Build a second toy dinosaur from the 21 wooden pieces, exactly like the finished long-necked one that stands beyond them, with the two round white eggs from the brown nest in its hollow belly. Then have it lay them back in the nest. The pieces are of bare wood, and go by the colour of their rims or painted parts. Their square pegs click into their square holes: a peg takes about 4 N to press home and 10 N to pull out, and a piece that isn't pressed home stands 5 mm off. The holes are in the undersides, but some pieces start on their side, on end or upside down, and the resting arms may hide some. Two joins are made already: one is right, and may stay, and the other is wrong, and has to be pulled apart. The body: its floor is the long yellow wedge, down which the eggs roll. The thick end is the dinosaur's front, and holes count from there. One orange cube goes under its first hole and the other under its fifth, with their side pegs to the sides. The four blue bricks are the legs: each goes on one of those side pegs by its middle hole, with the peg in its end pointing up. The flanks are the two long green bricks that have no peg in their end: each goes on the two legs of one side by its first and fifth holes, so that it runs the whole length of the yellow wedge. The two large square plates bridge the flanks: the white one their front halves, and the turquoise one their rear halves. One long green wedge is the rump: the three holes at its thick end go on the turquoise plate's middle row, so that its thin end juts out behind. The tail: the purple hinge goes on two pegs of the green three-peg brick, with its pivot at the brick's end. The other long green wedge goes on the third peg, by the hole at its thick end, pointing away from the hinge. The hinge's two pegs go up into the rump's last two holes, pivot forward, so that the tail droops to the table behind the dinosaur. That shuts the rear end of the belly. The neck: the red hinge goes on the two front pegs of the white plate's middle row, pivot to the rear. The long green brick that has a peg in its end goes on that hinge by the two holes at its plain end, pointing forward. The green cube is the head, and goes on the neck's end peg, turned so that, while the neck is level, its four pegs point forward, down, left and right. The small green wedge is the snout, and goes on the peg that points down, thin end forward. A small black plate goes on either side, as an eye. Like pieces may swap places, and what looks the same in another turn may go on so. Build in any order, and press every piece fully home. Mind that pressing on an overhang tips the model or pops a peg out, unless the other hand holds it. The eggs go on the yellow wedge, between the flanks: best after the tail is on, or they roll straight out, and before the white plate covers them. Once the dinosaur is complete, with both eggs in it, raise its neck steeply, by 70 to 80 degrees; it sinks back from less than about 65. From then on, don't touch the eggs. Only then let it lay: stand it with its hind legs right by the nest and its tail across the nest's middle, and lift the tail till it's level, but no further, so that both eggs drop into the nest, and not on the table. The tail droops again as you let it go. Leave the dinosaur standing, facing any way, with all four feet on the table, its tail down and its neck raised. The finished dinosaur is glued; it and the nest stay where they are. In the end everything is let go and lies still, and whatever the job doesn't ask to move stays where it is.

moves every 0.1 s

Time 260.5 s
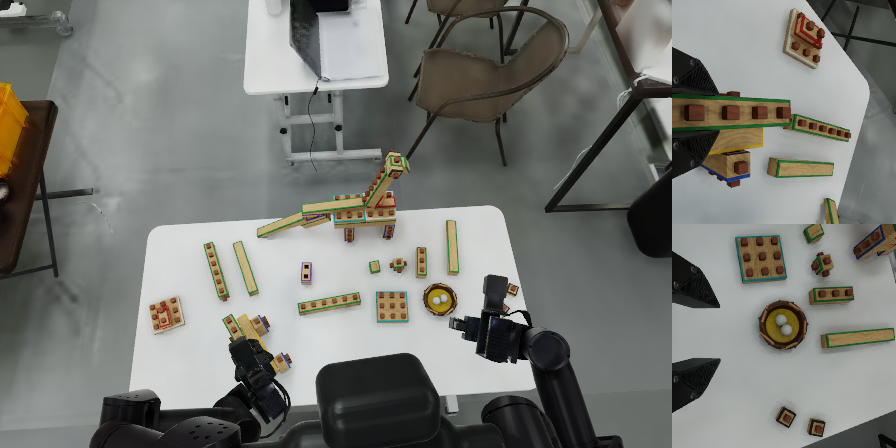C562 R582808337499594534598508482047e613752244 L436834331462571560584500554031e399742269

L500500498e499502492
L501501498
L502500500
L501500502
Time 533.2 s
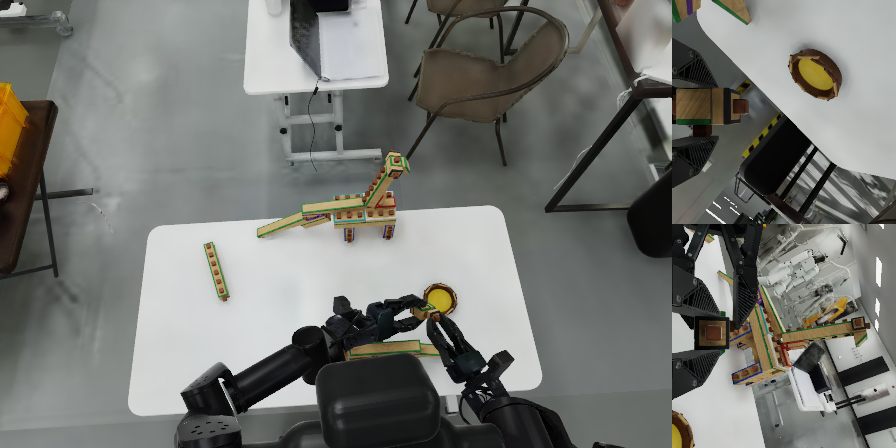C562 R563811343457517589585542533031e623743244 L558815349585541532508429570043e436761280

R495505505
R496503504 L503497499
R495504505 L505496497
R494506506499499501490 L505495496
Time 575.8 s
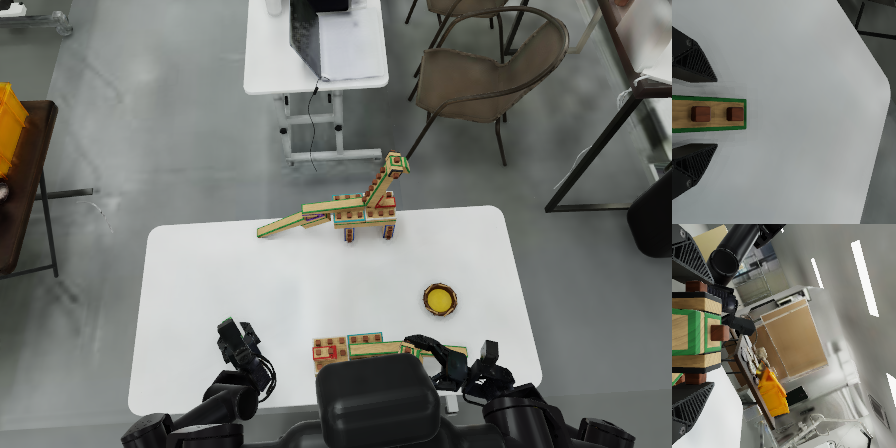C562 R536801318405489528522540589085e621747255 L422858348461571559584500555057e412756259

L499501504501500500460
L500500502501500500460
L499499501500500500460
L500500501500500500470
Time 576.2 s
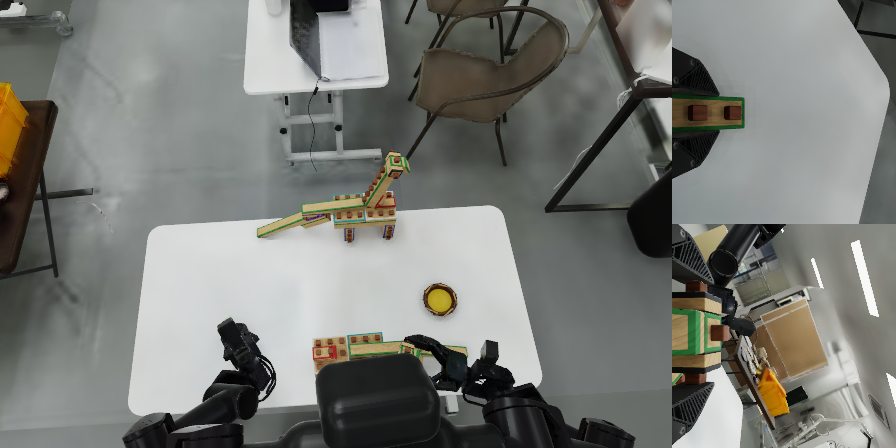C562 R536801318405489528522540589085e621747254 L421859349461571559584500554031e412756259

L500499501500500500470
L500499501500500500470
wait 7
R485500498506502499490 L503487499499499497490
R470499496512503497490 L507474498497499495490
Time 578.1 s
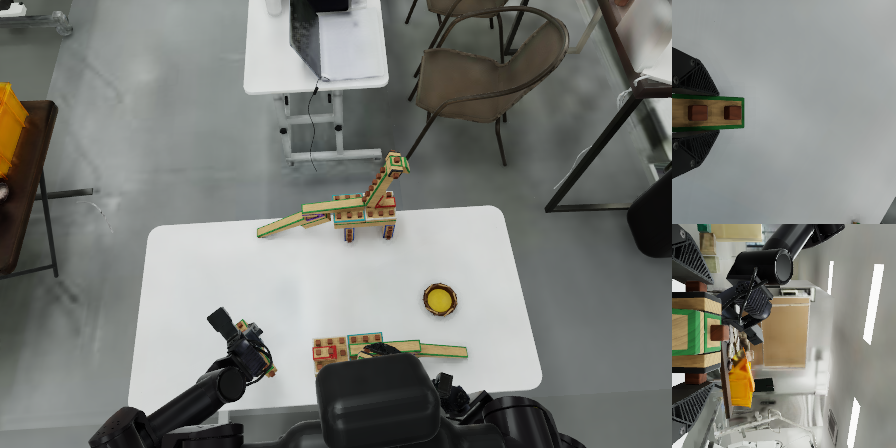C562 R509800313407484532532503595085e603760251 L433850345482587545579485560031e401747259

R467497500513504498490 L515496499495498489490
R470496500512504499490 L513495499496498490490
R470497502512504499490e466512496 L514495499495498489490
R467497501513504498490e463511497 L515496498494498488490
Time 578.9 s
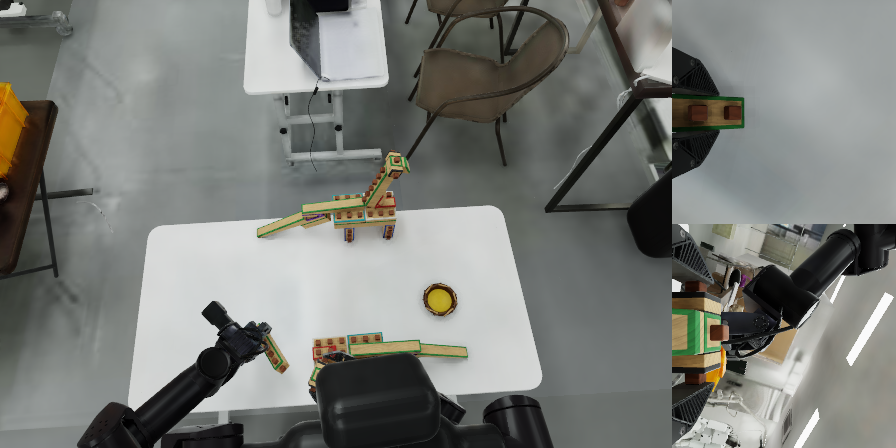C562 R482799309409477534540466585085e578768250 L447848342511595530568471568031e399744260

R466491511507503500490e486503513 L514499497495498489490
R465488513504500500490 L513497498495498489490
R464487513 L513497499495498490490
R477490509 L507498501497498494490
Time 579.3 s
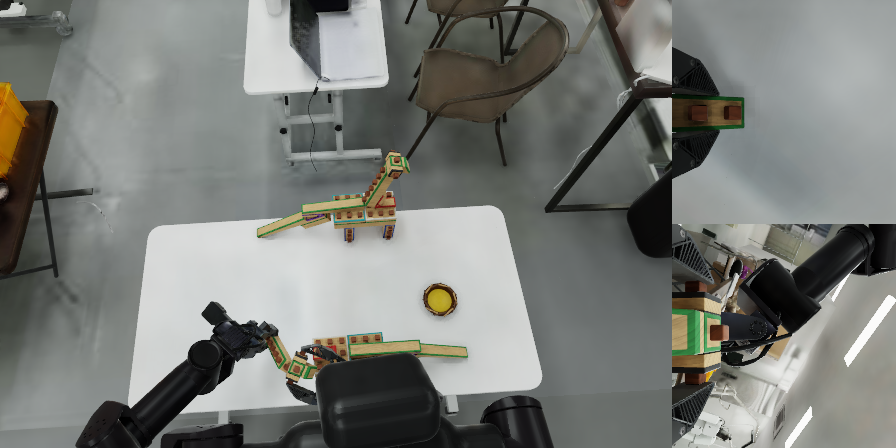C562 R470797313409476534541462583085e572769254 L452848339523594523562467571031e399744261

R490494503e505500510 L512498500496498491490
R498499500e512500510 L520497497493497485490
R499499498 L521496497492497484490
L521496498492497484490
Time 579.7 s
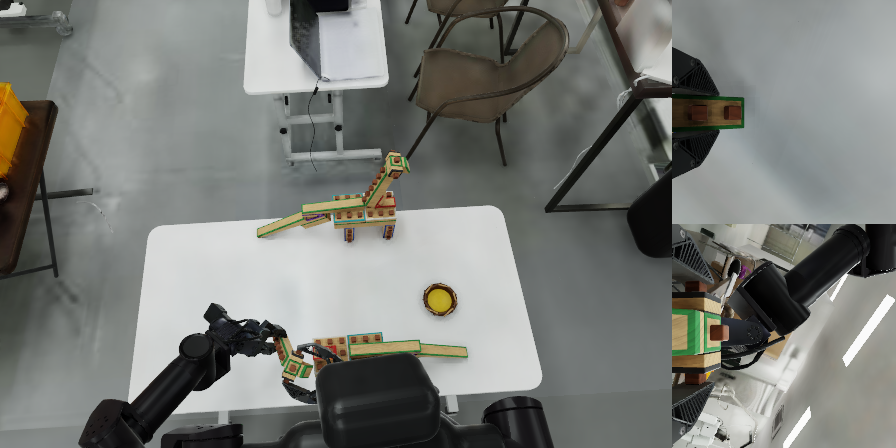C562 R468796313409475534541462583085e574769257 L461847337542589514552463577031e400745263

R499498501 L520494497492497485490
Re508499508 L516493498494497488490
Re509499509 L513494498495498490490
L508493497497499494490
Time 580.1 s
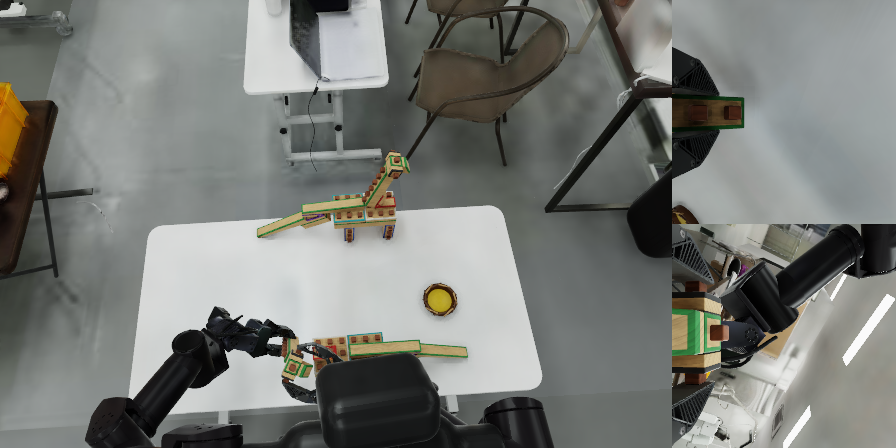C562 R468796313409475534541462583085e576768258 L467844335556582508543462582031e402746264

L504492498
L502492497
L502494496500499499490
Re507499508 L501494496
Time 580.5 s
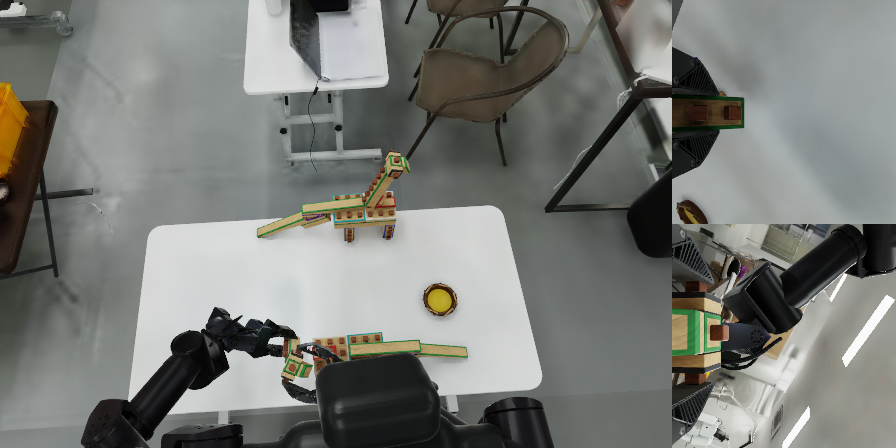C562 R468795314409475534542462583085e576768259 L468841334557581509542462582031e400745263

Re508499509 L502494496499499498490
R499500498 L502494497e500501494
L500497498
L501499499
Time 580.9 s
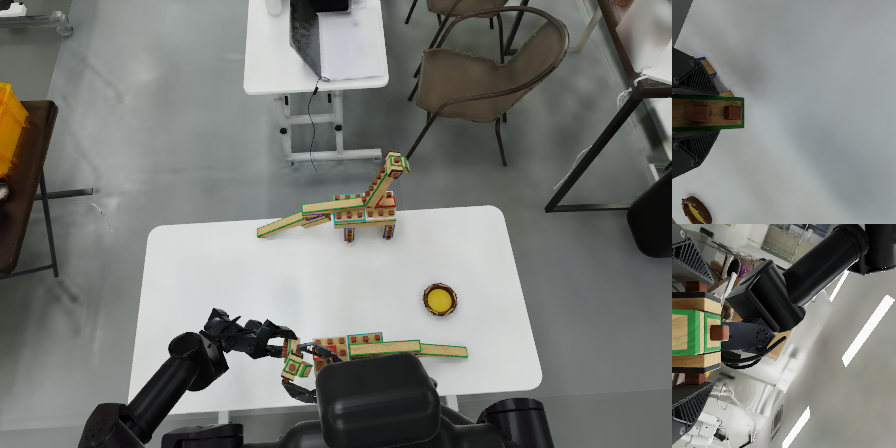C562 R467795313409475534541462583085e578768261 L468839333559581508541462583031e400745261

hold
hold
hold
L501499499
L501499498
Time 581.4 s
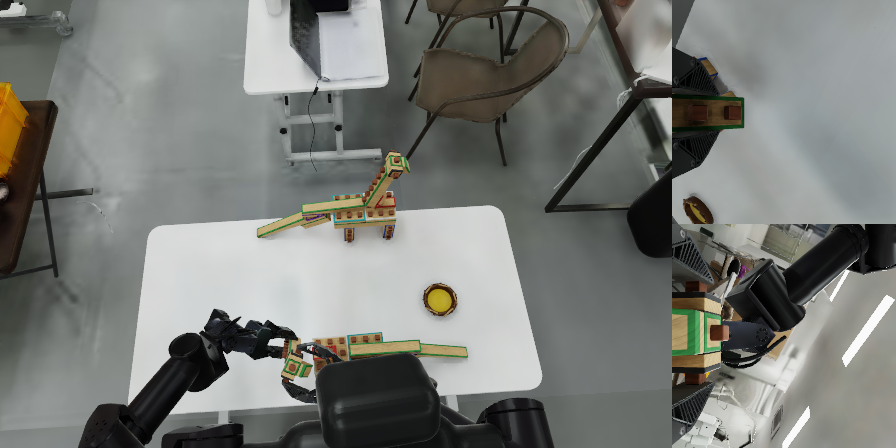C562 R467795313409475534541462583085e578768261 L469839333559580508541462583031e400745261

L500498498
L499498499
L499498499
L499498499
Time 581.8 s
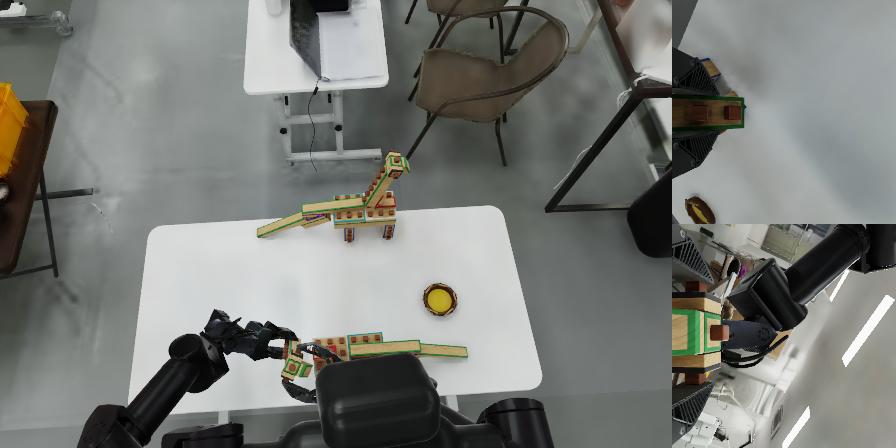C562 R467795313409475534541462583085e578768261 L469839332559580508541461582031e400745261

L499498499
L499498499
L499498499
L499498499
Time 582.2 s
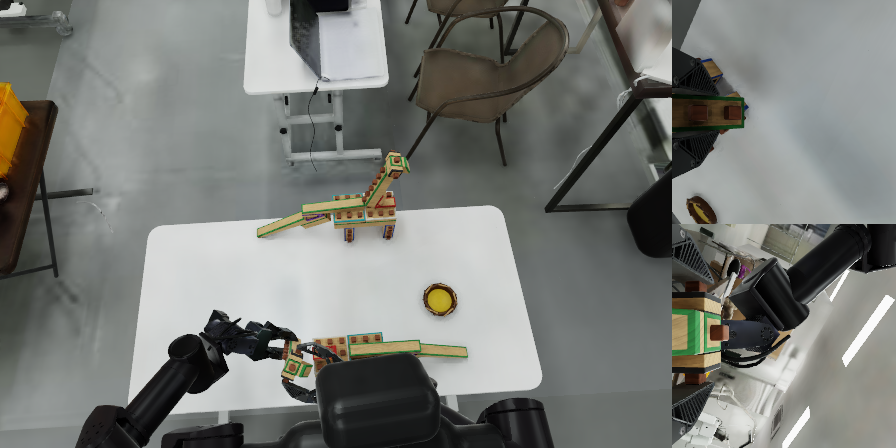C562 R467795313409475534541462583085e578768261 L469838332559580508541461583031e399744260

L499498499
L500498499
L500498499
L500497499
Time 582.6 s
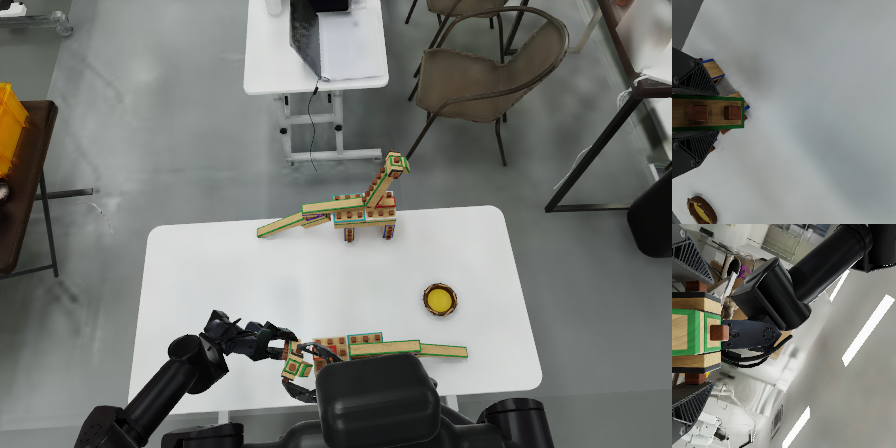C562 R467795313409475534541462583085e578768261 L469837332559581508541461583031e399744260

L500498499
hold
hold
hold
L500497499
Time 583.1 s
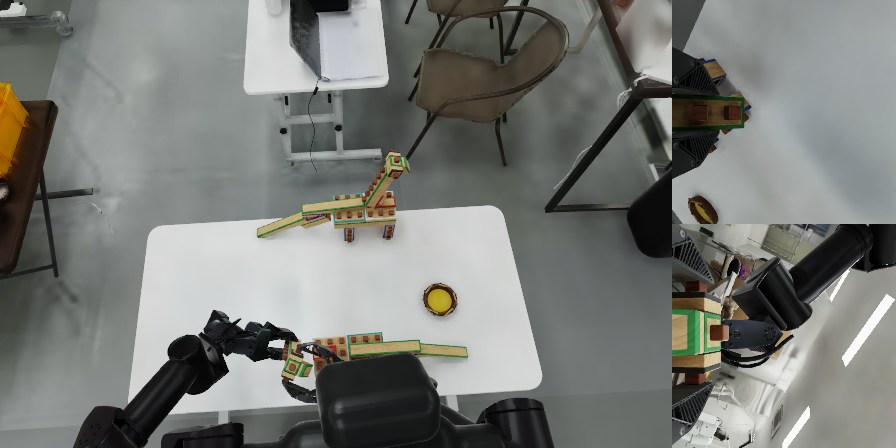C562 R467795313409475534541462583085e578768261 L469837331559581508541462583031e398743259

L500494499
L500494499
L501495498
R500502500 L502494498
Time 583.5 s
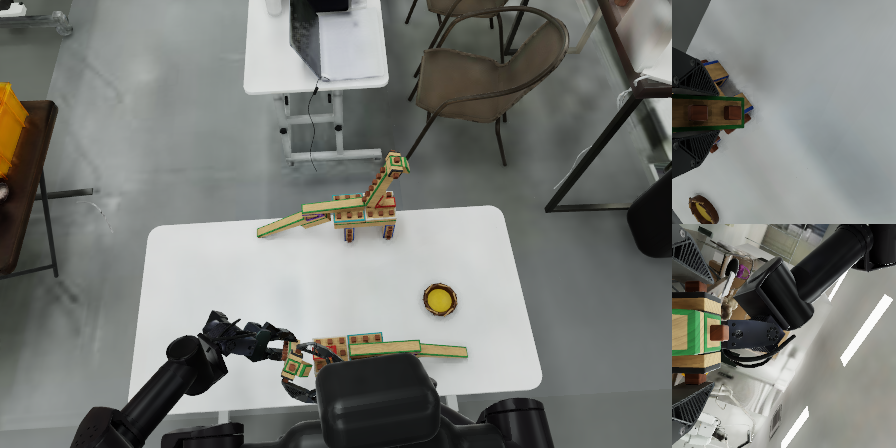C562 R467795313409474534541462583085e578768261 L469835331558581508541462583031e397742259

R500502500 L502492498501501499490
R501502500 L502491499
R501503501 L502491499
R501504502 L503491499
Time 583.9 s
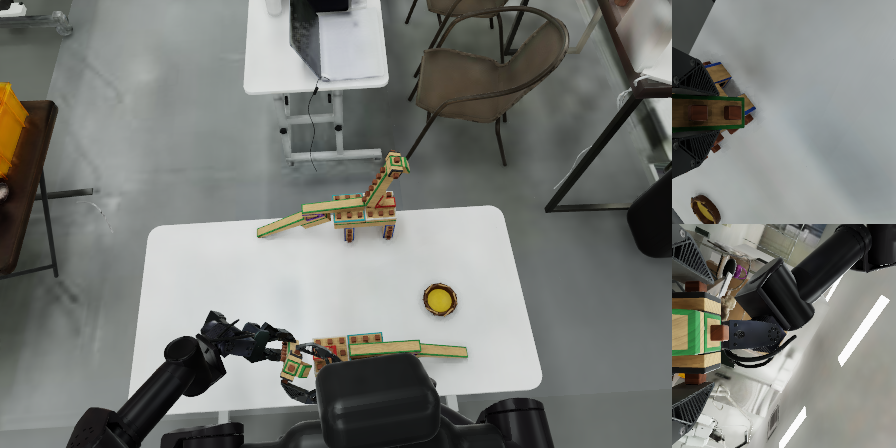C562 R467793313409473533541462583085e578768261 L468833330558581509541462583031e396741258

R502506502 L504491499
R502507503 L500500500500500500490
R502508503 L500500500
R502508503
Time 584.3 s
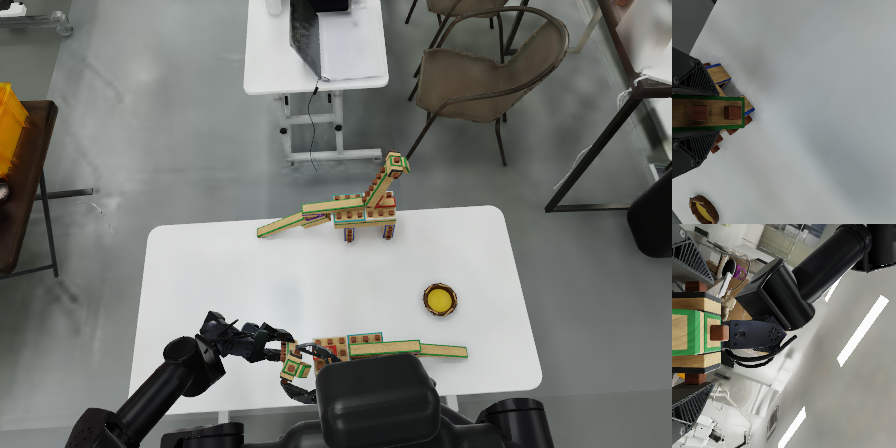C562 R467793313409473533541462583085e578768261 L467833330557581509541462583031e396741258

R502506503 L501498500
R502506503 L503501500
R502506503 L504503501
R503506503 L505503501500501499490
R502504502 L505504500499501498490
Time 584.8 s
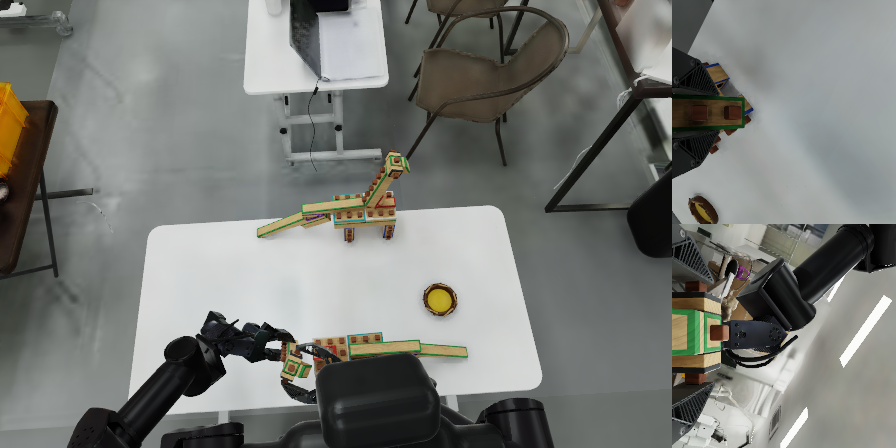C562 R467795313409474533541462583085e578768261 L468834330558581509541462583031e396741258

R502503502 L505505500
R502502502 L504503501
R501500501 L503501501
hold
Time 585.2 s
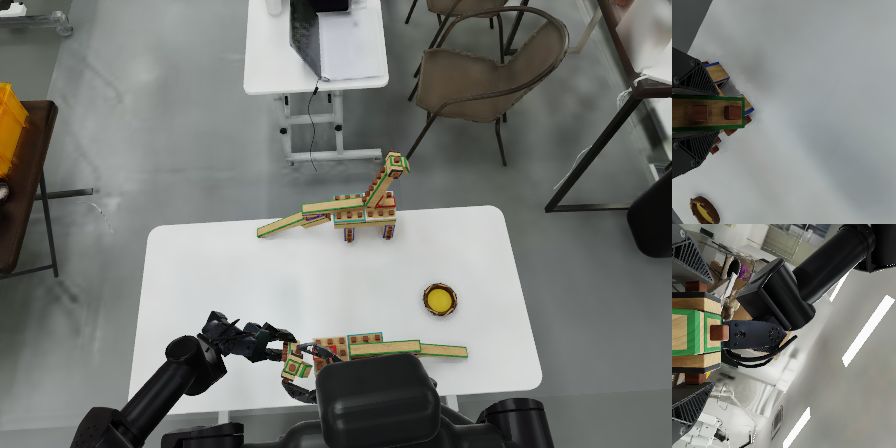C562 R467796313409475534541462583085e578768261 L468835330559581508541462583031e397742259

hold
L502501500
L501503500
L501503500
R500498500 L500502500
R500497500 L500502500
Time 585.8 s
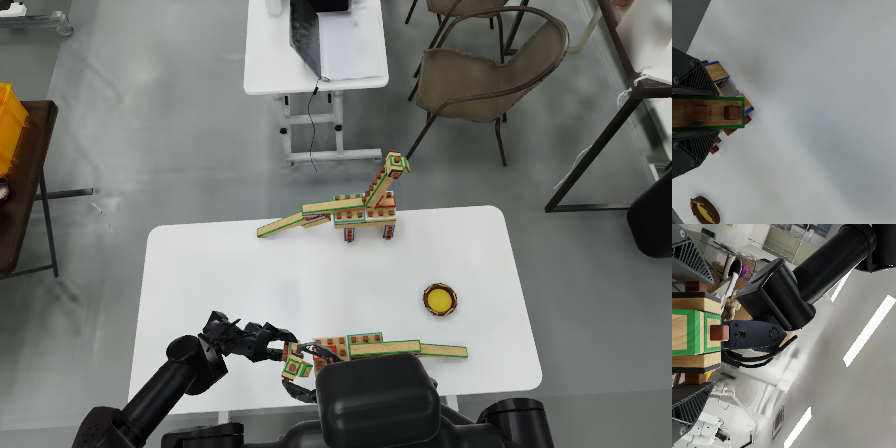C562 R467796313409476534541462583086e578768261 L469836330559580508541462583031e398743259

R500497499 L500502500
R500497499 L500503500
R499497499 L499503500
R499497499 L499503500
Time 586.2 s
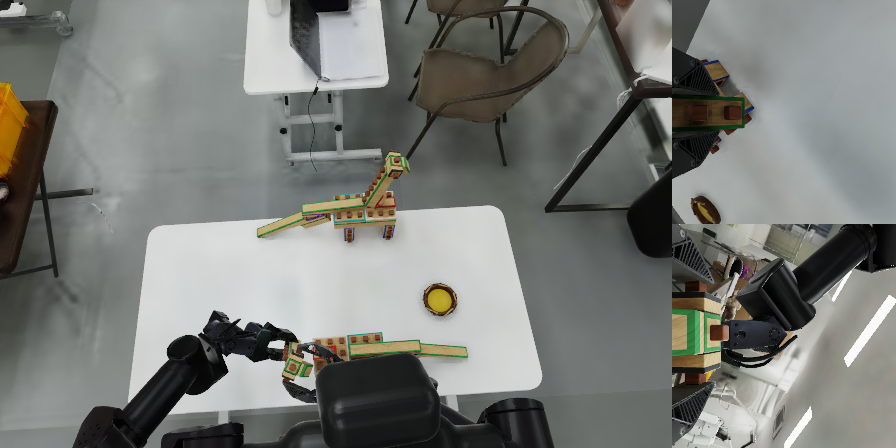C562 R468796314409476534541462583086e578768261 L469836331559580508541462583031e398743259

R499497499 L498503500
R499496499 L498503500
R499496499 L498503500500500500490
R499496499 L498504500
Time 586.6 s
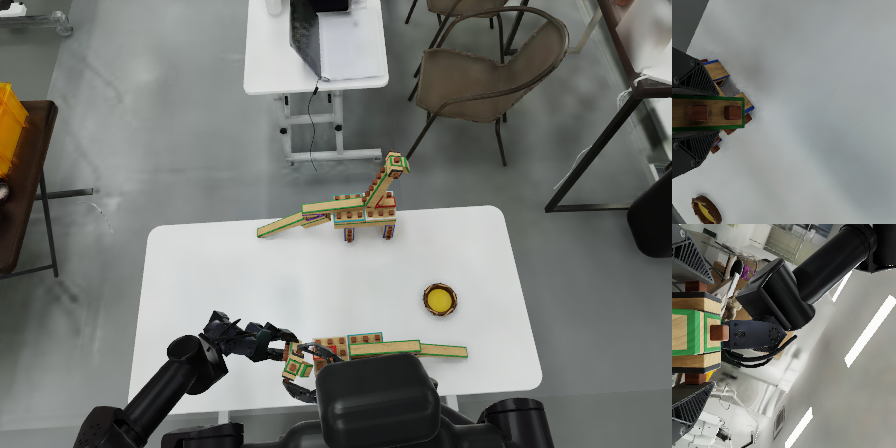C562 R468797314409476534541462583086e578768261 L470836331560580508541461583031e398744259

R499496499 L498504500
R499495499 L497504500
R499495499 L497504500
R499495499 L497504500
R499495499 L500500500500500500490
R499495499
R499495499
R499495499
R499496499
R499496499
R499496499
R499499500
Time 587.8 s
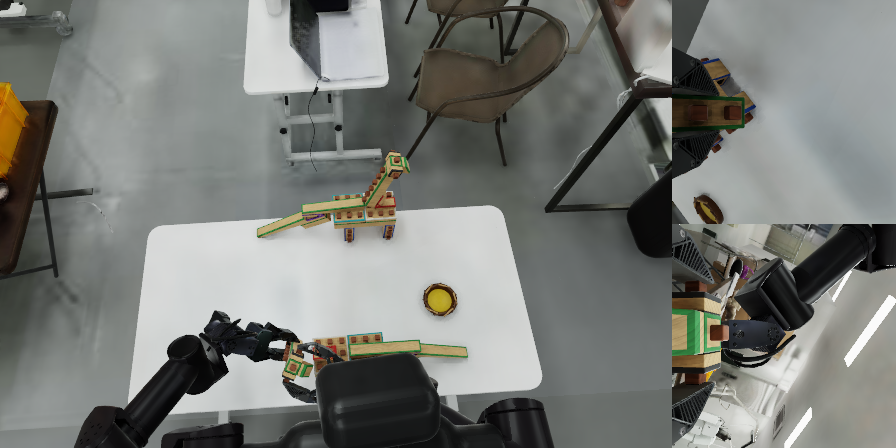C562 R468796314409476534541462583086e578768261 L470836331560579507541461582031e399744260

R500501500500500499490
R500501500500500499517
R501500500500500500517
R501500500500500500515
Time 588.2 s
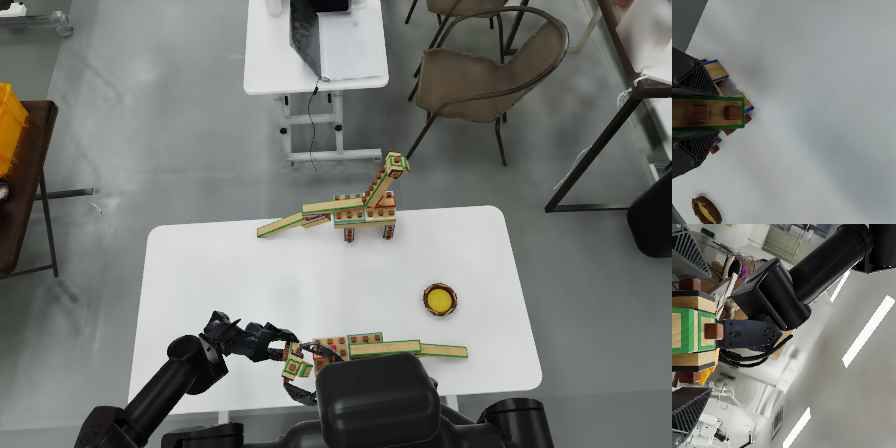C562 R468796313409475534541462583096e578768261 L470837331560580507541461582031e399744260

R501503501500501499508
R501503501
R501505501
R501505501
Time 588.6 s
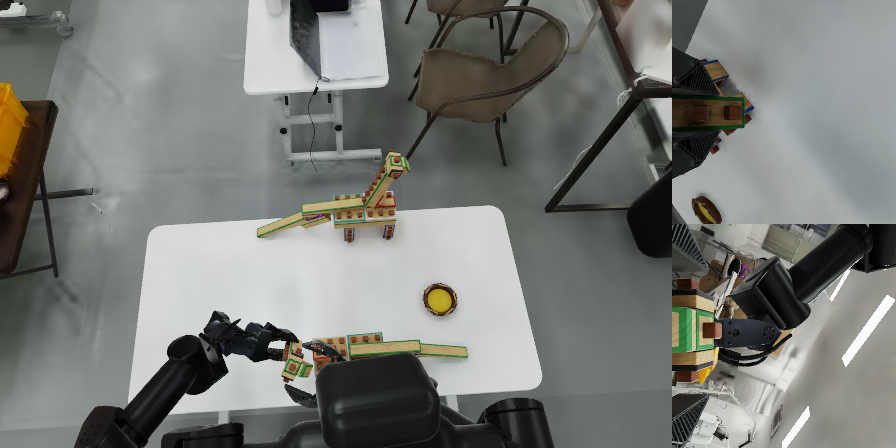C562 R468795313409475534541461582102e579768261 L470837331560580507541461582031e398743260

R501505501
R501504501
R501504501
R515507498497502499500 L492488499501501500490
R530510495495503499500 L484475498
R533514493495503498500 L480474500502502501490
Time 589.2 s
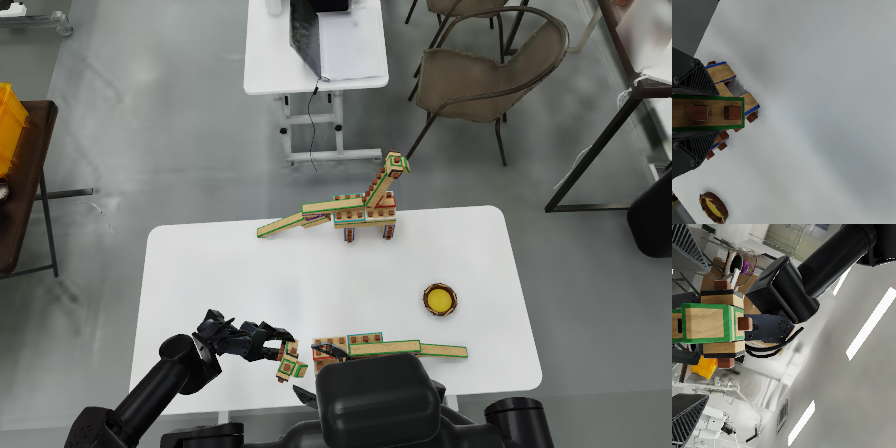C562 R474797313410476537544464583102e583767257 L466831330561579508542460582031e395740259

R533511498492506498500 L489480499506507501490
R536508504487510498500 L498483497510512501490
R527508500490507498500 L500488498508509500490
R526508499489507498500e525489479 L502489500508509500490
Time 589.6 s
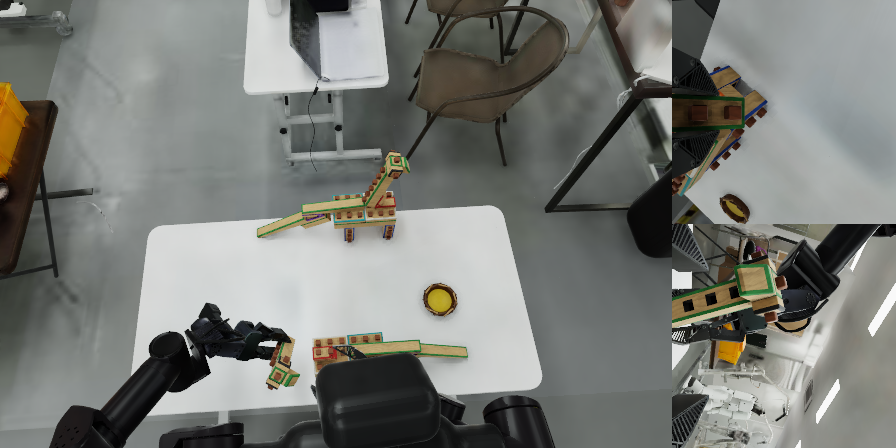C562 R486798315415483550552475581102e592764249 L465825329561579508552452571031e392735258

R533507506486511498500 L505489500511512501490
R522506499490507498500 L504491502508508501490
R523507499490507498500 L504491501508509500490
R532507506486510498500 L505488500512513500490
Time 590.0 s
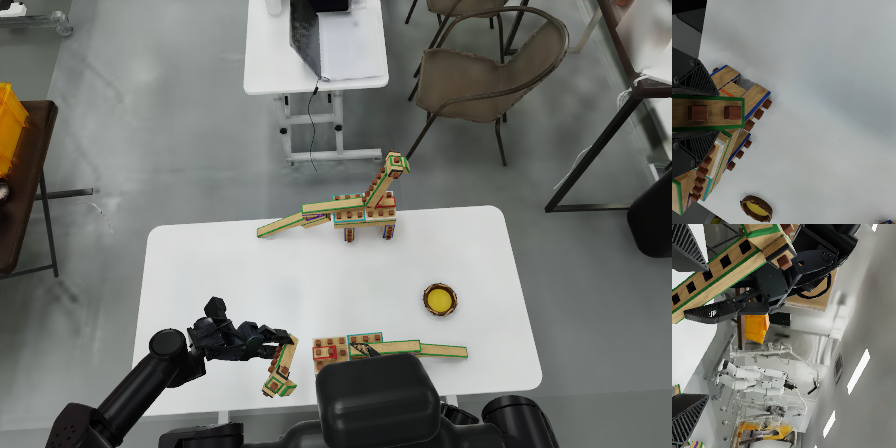C562 R496799318422494562562487577102e601759241 L468822328562578509562444555031e391733259

R539508505484512498500 L507486501513514501490
R538507504484512498500 L507486501513514501490
R537507504484511498500 L508485501514515500490
R537506504484511498500 L506485501513515500490
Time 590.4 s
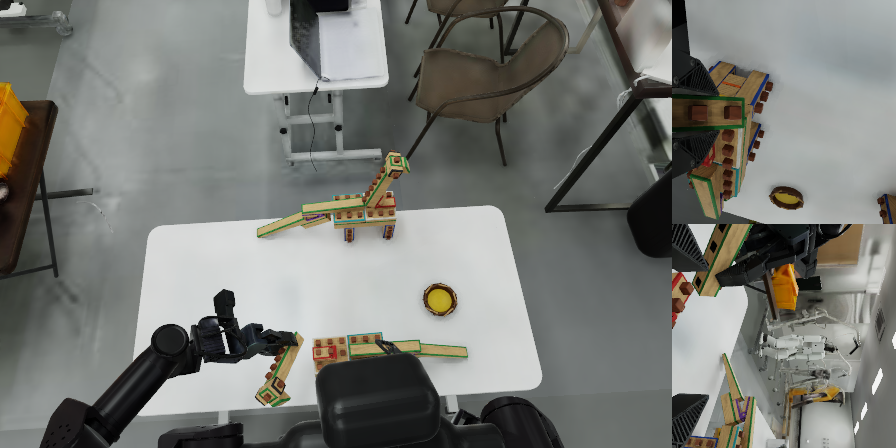C562 R511801322434511575575502566102e611751234 L471817327563577510572437529031e390731259

R538506504484512498500 L506485501513514501490
R537506503484511498500e519476486 L507486502514514501490
R522505500491506498500e510486490 L505490501508509500490e500501499
R523504501491507498500 L504491501508509500490
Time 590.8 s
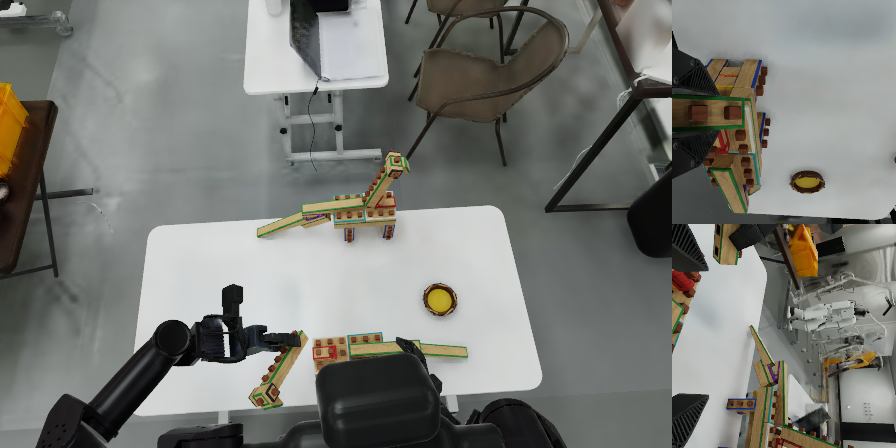C562 R522801324444524579583511555102e617744231 L473812327564576511576435509031e389730260

R532507504486510498500 L506490500511512500490
R537504506484511498500 L509488498512514500490
R536505505484511498500 L507488500513514501490
R521503502491506499500 L504492502508508500490
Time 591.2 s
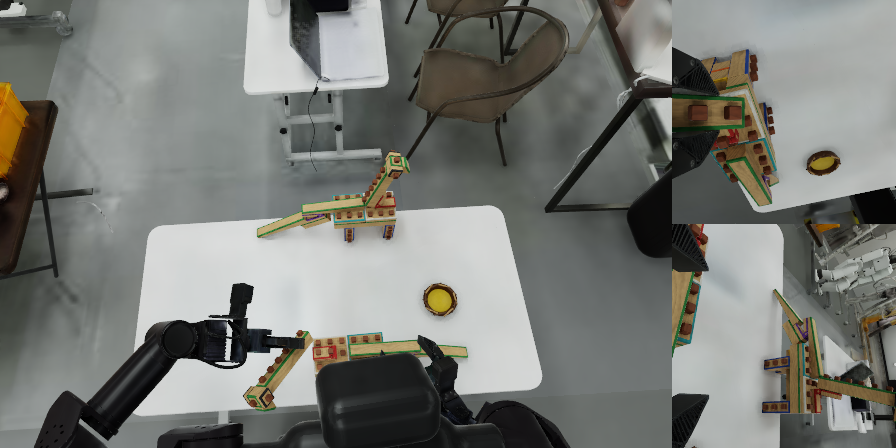C562 R536803328459543580591520536102e624736231 L476809326566575511575436482031e389730261

R521503502491506499500 L505493501508509500490
R531507503486510498500 L506494500512513501490
R522501504492505498500 L506493501508508500490
R522501504492505498500 L505495500508508500490
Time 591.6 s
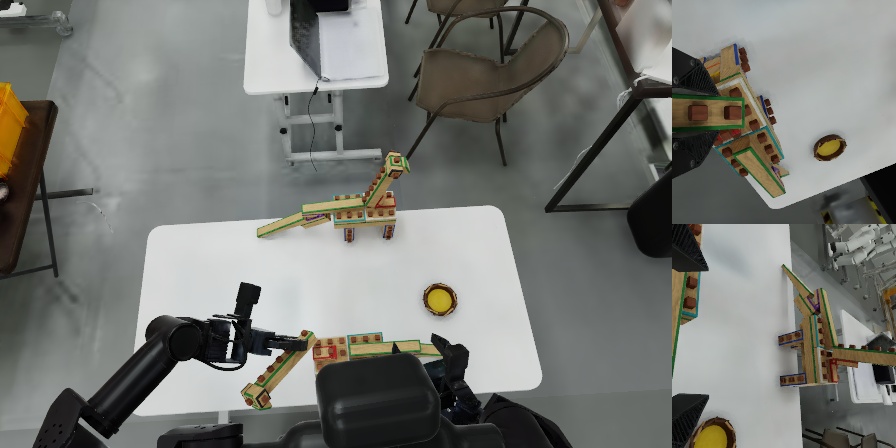C562 R546804330468554578595523523102e629731234 L478807326566574511572440465031e389729261

R531506504486510498500e510487506 L505495500511512500490
R536502507485511498500e511486509 L508495499513515500490
R537502507486511498500 L509496499513515501490
R523501505492506498500 L506497499508508500490
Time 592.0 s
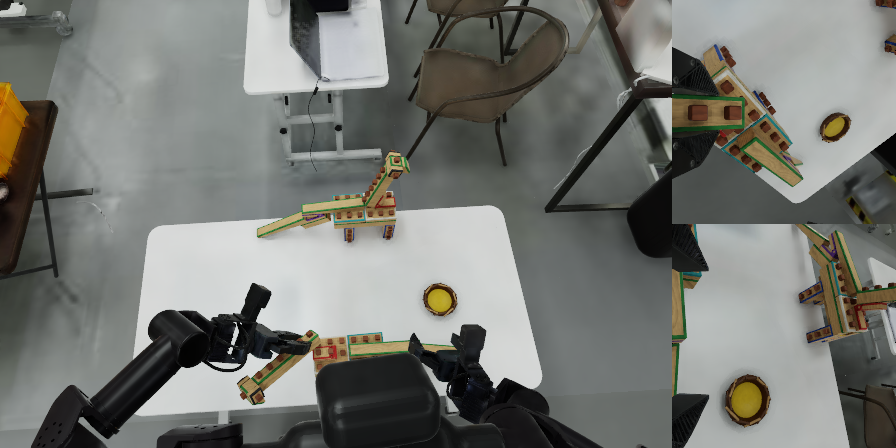C562 R559805333480569569597524503102e633726237 L481805326568573510564449443031e388728261

R522501505492506498500 L506497499508508500490
R531505504486509498500 L505500498511513501490
R537502510486510498500 L509498497512515500490
R538499513487511498500 L509497498513514500490
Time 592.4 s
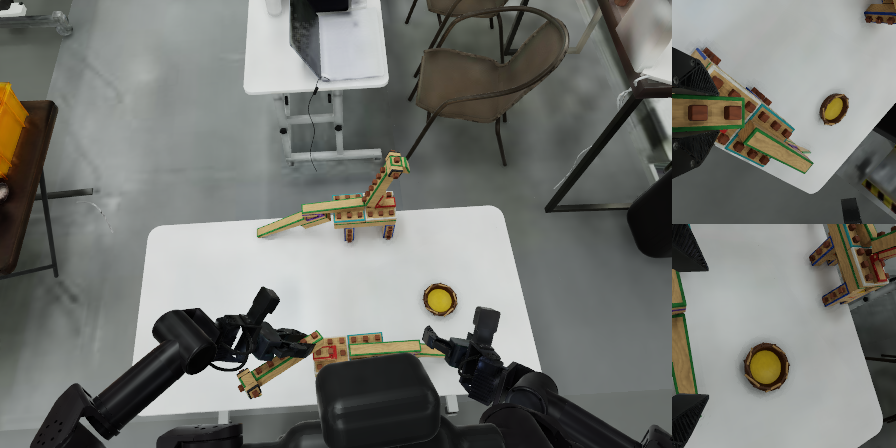C562 R568807334488581558597523487102e635723242 L483805325569572509554458427031e388728261

R539501512486511497500 L509498497513514500490
R535500512488509497500 L508498496511514500490
R525498511493506498500 L505499498507509500490
R512498507498502498500 L506498500509509500490
